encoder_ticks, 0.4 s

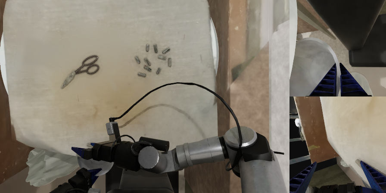R joints -42 -23 99 -102 -147 -22 -112, 111 207 57, 15 89 -44, -8 -43 -90, 103. L joints 37 54 -45 -101 -48 -9 82, -29 172 -73, 21 -60 -77, -96 1 -28, 9. Camera 296 4 847, -1 -3 -100, -1 -100 3
1570,1786,3171,885,373,1799,776,103,2466,2659,1540,900,1507,1944,2980,9

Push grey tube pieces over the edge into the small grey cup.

1475,1838,3229,930,331,1898,771,103,2466,2659,1540,900,1507,1944,2980,0
